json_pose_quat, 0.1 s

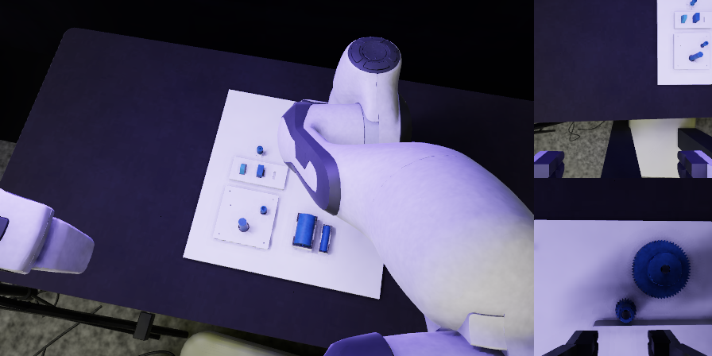R 670 -120 69, 2 -2 -100, 2 -100 2, 34. L 326 253 314, -1 -1 -100, 1 -100 1, 78. Camera 305 -50 807, 33 7 -94, 22 -98 0
{"right": {"position": [0.670, -0.120, 0.069], "rotation": [0.012, 1.000, 0.012, 0.009], "gripper": 0.034}, "left": {"position": [0.326, 0.253, 0.314], "rotation": [0.006, 1.000, 0.003, -0.007], "gripper": 0.078}}

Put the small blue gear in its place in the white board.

{"right": {"position": [0.676, -0.125, 0.062], "rotation": [0.000, 1.000, 0.008, 0.001]}}
